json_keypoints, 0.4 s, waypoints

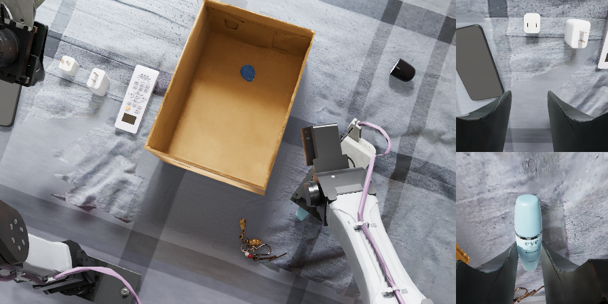R 267 -104 29, 17 -6 -98, -28 -96 1, 24. L 305 431 155, 37 -1 -93, 0 -100 1, 40. Camera 140 13 965, 17 6 -98, 33 -94 0
{"right": {"points": [246.0, -97.8, 147.1, 272.9, -83.4, 28.9, 260.6, -125.5, 29.2]}, "left": {"points": [260.3, 432.9, 266.7, 305.1, 401.4, 155.8, 305.3, 461.1, 155.0]}}

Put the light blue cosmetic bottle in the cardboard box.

{"right": {"points": [256.0, -94.5, 197.1, 278.9, -91.5, 79.0, 273.4, -110.8, 79.1]}, "left": {"points": [261.3, 432.2, 267.2, 305.7, 400.5, 156.1, 305.8, 460.8, 155.3]}}
